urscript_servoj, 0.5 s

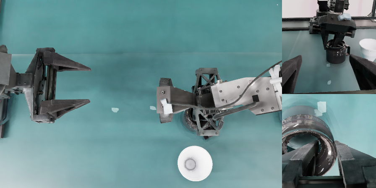R joints 7 5 32 -10 53 12, -6 -142 56, 16 3 -99, 99 1 16, 18. L joints 0 -16 73 -1 -57 0, 1 123 202, 2 -100 1, -100 -2 0, 62. Camera -178 -5 802, 26 2 -97, 1 -100 -1
servoj([0.1140, 0.0880, 0.5586, -0.1765, 0.9211, 0.2045]) # right
rq_move(187) # right
servoj([0.0006, -0.2855, 1.2682, -0.0159, -0.9967, 0.0083]) # left
rq_move(24) # left

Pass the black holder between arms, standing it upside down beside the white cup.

servoj([0.1191, 0.0924, 0.5669, -0.1802, 0.9256, 0.2116]) # right
rq_move(255) # right
rq_move(22) # left
